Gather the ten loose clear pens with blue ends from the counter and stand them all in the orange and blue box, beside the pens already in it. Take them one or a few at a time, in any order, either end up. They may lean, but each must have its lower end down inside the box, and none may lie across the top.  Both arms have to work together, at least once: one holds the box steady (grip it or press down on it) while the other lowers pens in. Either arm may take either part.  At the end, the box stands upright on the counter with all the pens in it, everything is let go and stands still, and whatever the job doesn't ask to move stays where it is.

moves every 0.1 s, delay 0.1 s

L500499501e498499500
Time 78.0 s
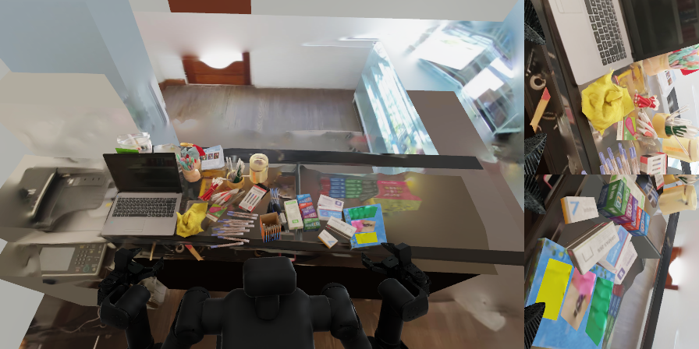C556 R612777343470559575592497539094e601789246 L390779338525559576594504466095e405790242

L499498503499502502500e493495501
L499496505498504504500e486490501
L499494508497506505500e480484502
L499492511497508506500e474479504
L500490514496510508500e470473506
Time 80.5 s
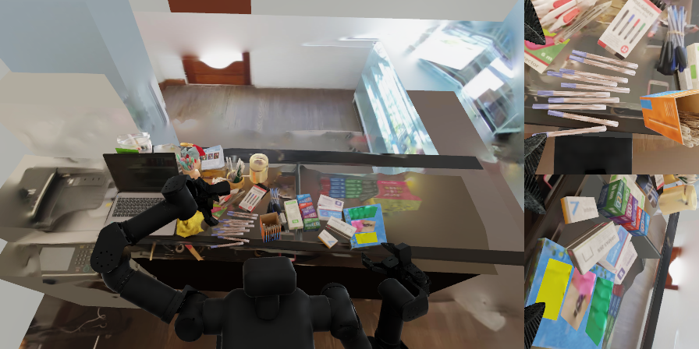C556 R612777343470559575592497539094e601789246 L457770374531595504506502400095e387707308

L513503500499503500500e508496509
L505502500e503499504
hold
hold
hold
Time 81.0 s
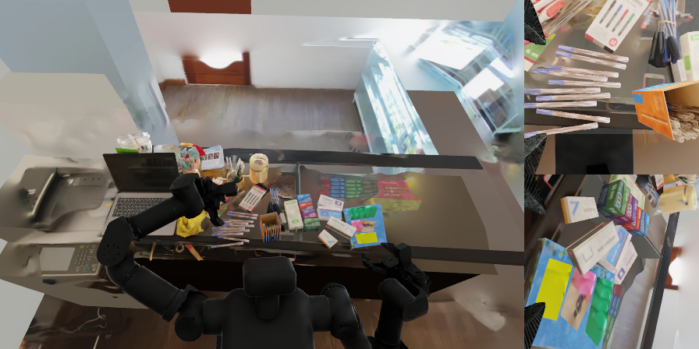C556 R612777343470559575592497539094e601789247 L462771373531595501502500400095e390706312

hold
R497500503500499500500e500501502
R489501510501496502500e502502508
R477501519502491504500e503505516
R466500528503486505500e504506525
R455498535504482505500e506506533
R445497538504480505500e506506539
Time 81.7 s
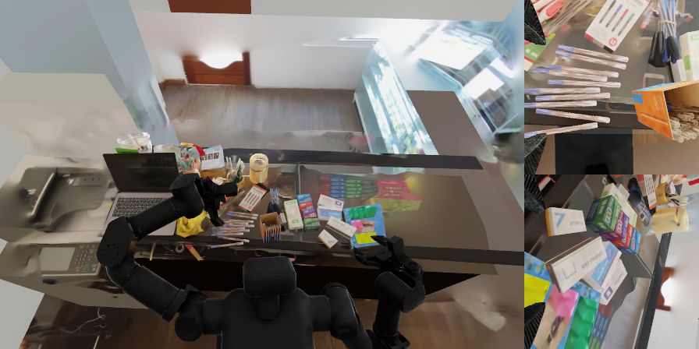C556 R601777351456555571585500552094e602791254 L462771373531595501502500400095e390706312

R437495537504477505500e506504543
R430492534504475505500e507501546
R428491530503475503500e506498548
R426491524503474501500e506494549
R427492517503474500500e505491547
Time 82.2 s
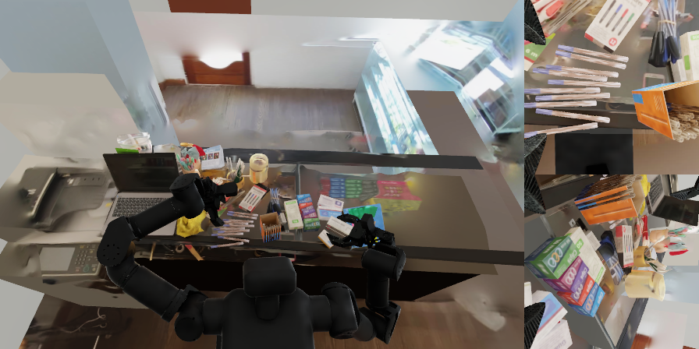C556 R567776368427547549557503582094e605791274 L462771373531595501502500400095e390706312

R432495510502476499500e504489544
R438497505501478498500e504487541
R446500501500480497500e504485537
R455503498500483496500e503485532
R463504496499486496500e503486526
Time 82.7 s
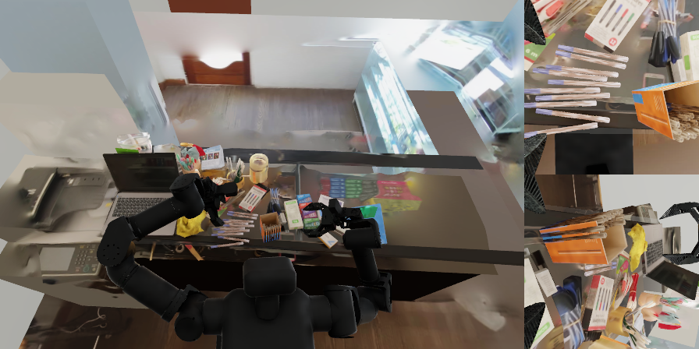C556 R535775371414548517520501598094e607786294 L462771373531595501502500400095e390706312

R472505496499489497500e502488521
R481504497500492497500e502490514
R490503498500496498500e501494508
R496500500e501497504
hold
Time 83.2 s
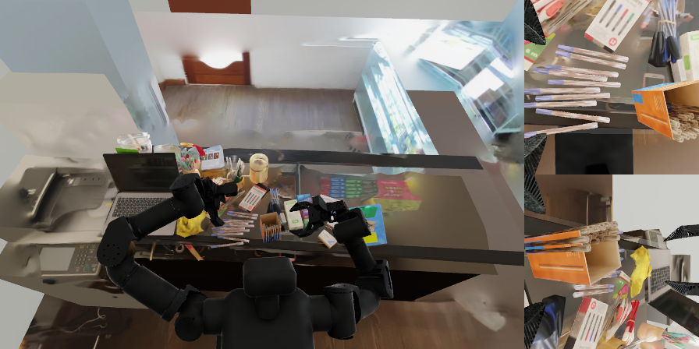C556 R525777369415552504506501600094e608782302 L462771373531595501502500400095e390706312

hold
hold
hold
R496503500499495500500 L504503503500500501460
R492506500499490500500 L508506505500501502460
R490506501500489500500 L510507506499502503460
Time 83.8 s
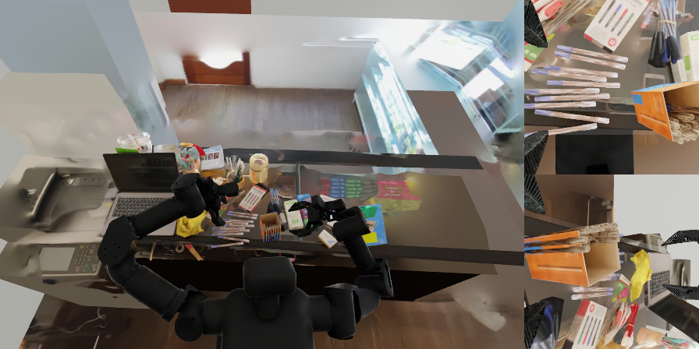C556 R523778369415552500501502600094e608781303 L463772374530595501502500400082e391706313

R491505501500490500500 L510507506499502503462
R494503501500494500500 L506505505500501502477
R494503502500494500500e503491508 L505504505501501501486
R493503500500492500500e503489509 L505504505500501501495
R495504502500493500500 L506504505500501502500
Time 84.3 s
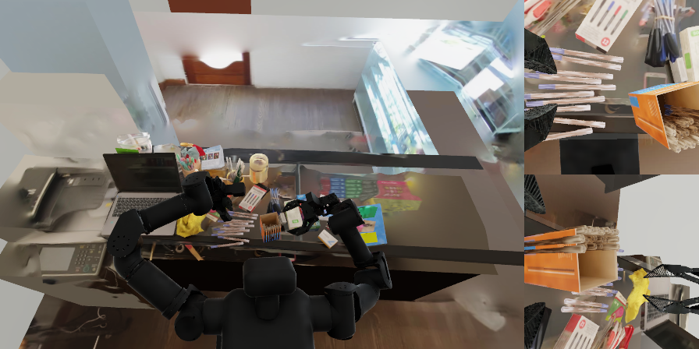C556 R519780368416552486485502599094e607778308 L467775376527596500499500400036e396704317

R494503500500496500500 L505504505
R494503500500497500500 L505504505500501502500
R494503499e503494504 L505504504
R495503500500498500500e504492503 L504504504
R499502500 L502502503
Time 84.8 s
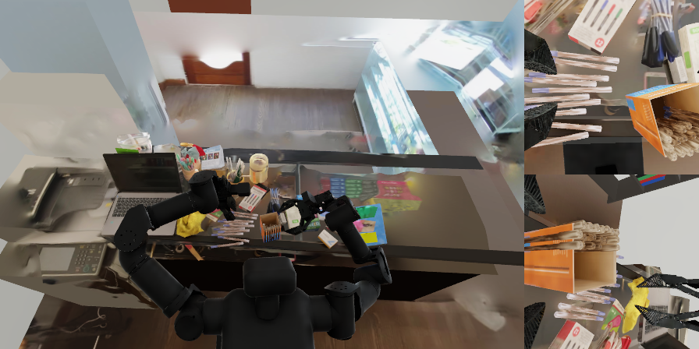C556 R516782368417552481479502598094e607776311 L470777377524597499497500400036e399704321

R498501500 L502501503500500501500
R497502499 L503502503
R496502499 L503502503501501501500
R496502498 L502502503
R496502498e504496500 L502502503
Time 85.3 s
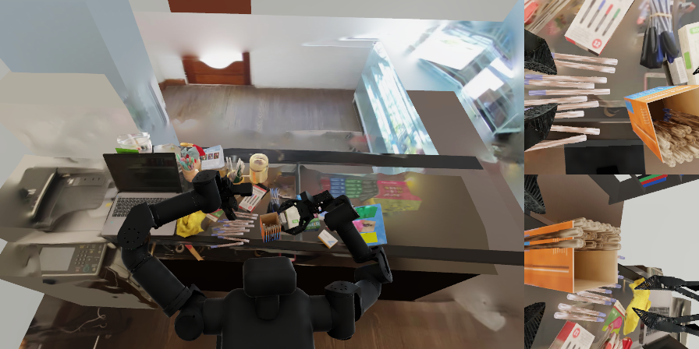C556 R515783369417552480478502598094e607775312 L471778378523597499496500400036e401704322

R496502498e504495500 L502502502
R498502499 L502501503500500501500
L502500502
R498500499
R498501499
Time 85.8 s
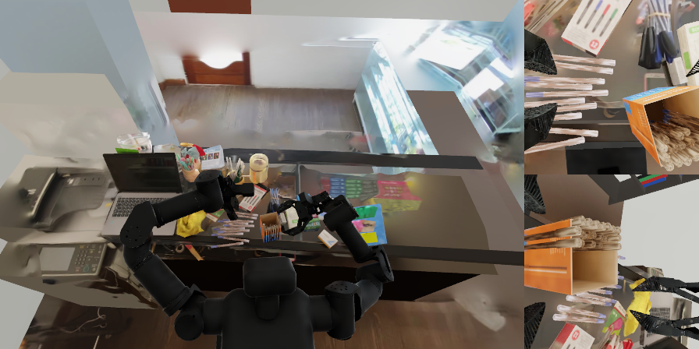C556 R514784368417552480478503598094e608774312 L473779379522598499496500400036e402704323

R497501499
R496501498
R496501498
R497501498
R497502499
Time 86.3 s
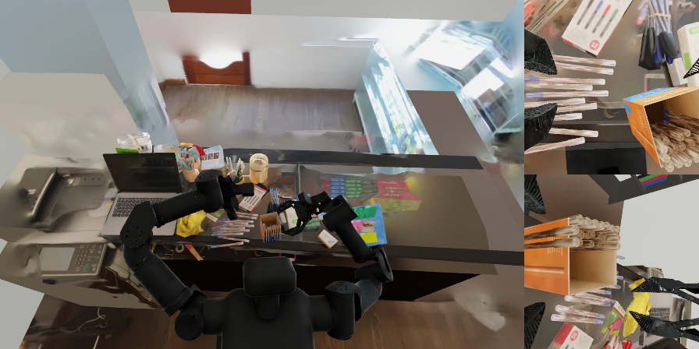C556 R513784368417552480478502598094e608775312 L473779379522598499496500400036e402704323

R497502499
R497502498
R497502499
R498502498500500500470
R499501499500500500470
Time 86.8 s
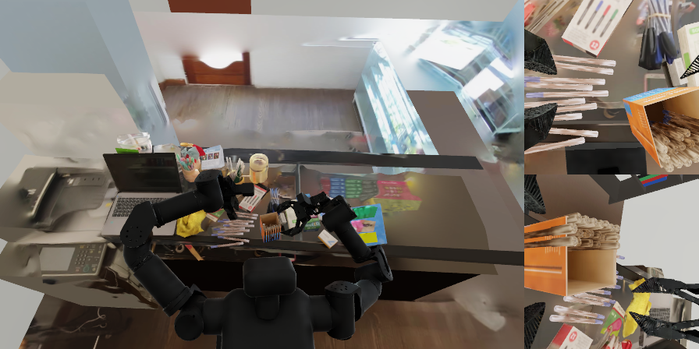C556 R512785368417552480478502598093e607775312 L473779379522598499496500400036e402704323

R499501499500500500474
R500500499500500500486
R500500499500500500493
R500500499500500500493
R500500500500500500493
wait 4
L504504503500501501500e506500505
L514514511499502504500e521502516
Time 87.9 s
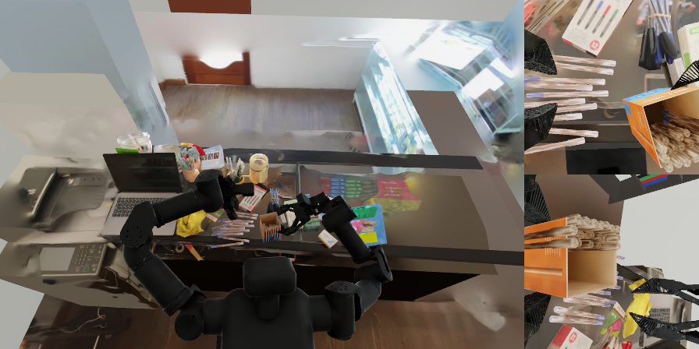C556 R512785368417552480478502598072e607775312 L473779379522598499496500400036e404704325

L527528517499504507500e539505529
L538539518499506509500e552510534
L543543515499507509500e557514532
L541539510500506507500e551515524
L527526505500504504500e533512514
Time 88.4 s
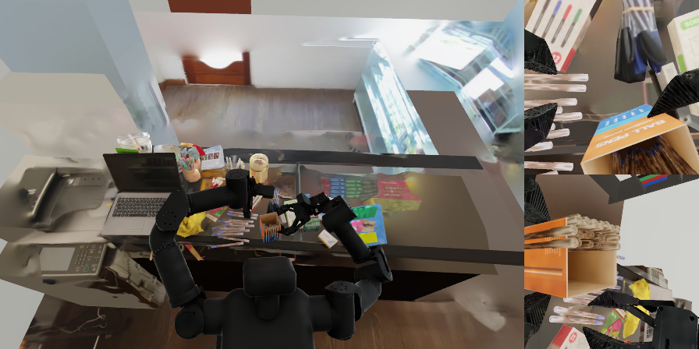C556 R512785368417552480478502598072e607775312 L489794387509600498487499401036e423707337

L511511501e513506505
L502503501
hold
hold
hold
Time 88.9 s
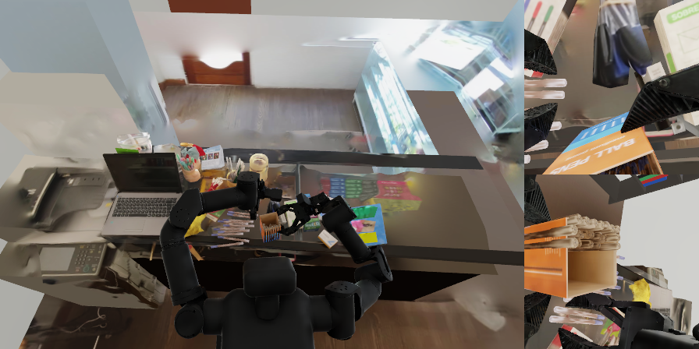C556 R512785368417552480478502598072e607775312 L494799388507600497485498401036e431710340

hold
L500505499
L500509499
L500510499
L500509499
L501509499
L501508499
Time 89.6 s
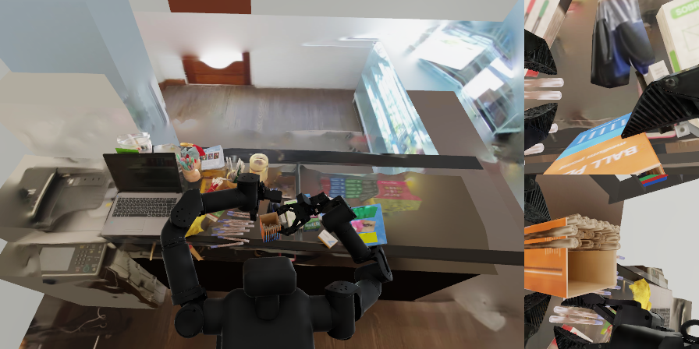C556 R512785368417552480478502598072e607775312 L494802388507600497485498401036e431712341

L501507499
L500504500
hold
L500500501500500500479
L500500500500500500479e498505501
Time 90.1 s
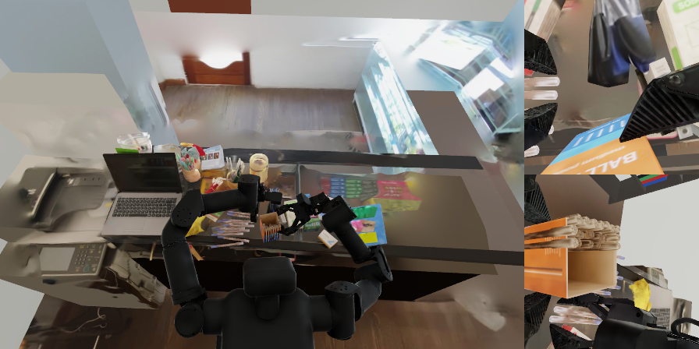C556 R512785368417552480478502598072e607775312 L494804388506600497485498401033e431713341

L500500500500500500484e498505501
L501501498500500499494
L501501499500500500495
L500500499500500500495
L500494499500500500505
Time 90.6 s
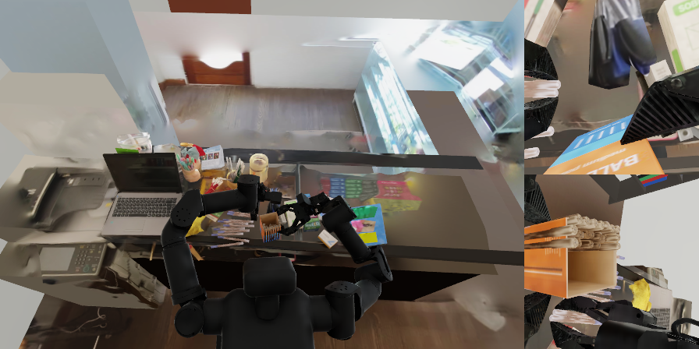C556 R512785368417552480478502598072e607775312 L494804388507600498485499401021e431714341

L499489499
L499483502
L499482503
L500488503
L500494502
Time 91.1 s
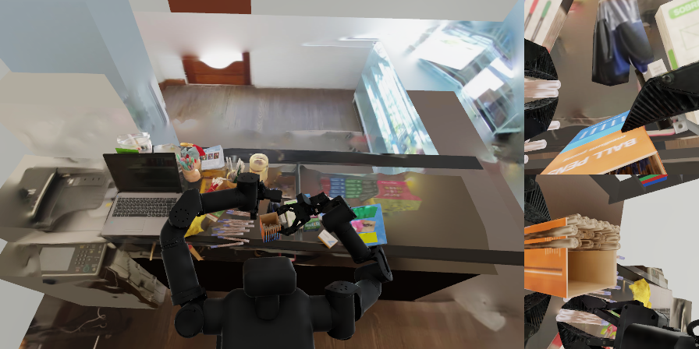C556 R512785368417552480478502598072e607775312 L494800388507600497485498401021e430712340

L500497502
L500497502
L500497502
L500497502
L499498502
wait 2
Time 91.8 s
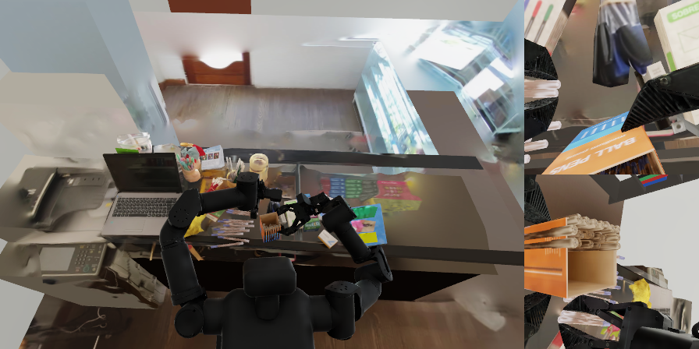C556 R512785368417552480478502598072e607775312 L493799388507600498485499401021e430711340

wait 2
L503486500500498497500e495496497
L508450498499494488500e480485489
L514405494500490476500e462474477
L513369488503490469500e450468466
L507357477505493469500e449471459
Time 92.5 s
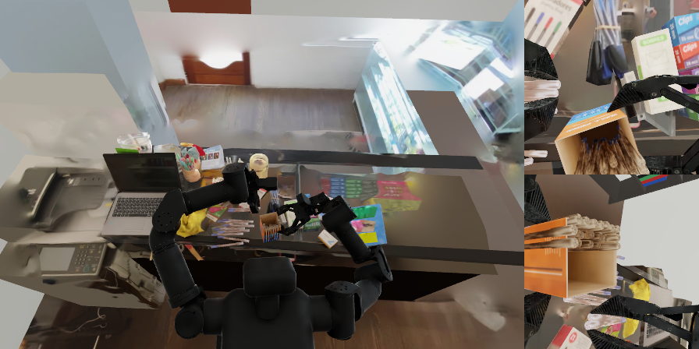C556 R512785368417552480478502598072e607775312 L497773385529596497495499400021e421705334

L501373470505496473500e457478461
L498416475505499482500e472488473
L498465489503500493500e488496488
L500494496
L500502499
